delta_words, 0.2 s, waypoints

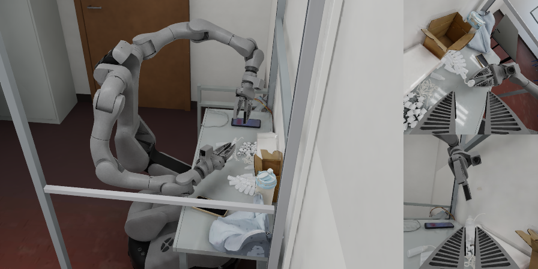R 143 1090 1496, 64 -5 76, 75 -15 -64, 17. L 190 1000 1599, -24 66 -71, -74 -60 -30, 60. Camera 1231, 0 56 83, 100 0 0

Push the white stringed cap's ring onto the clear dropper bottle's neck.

R left 4 down 17 away 3 cw 3 tipleft 9 close 13 L down 2 away 4 tipaway 0 open 1
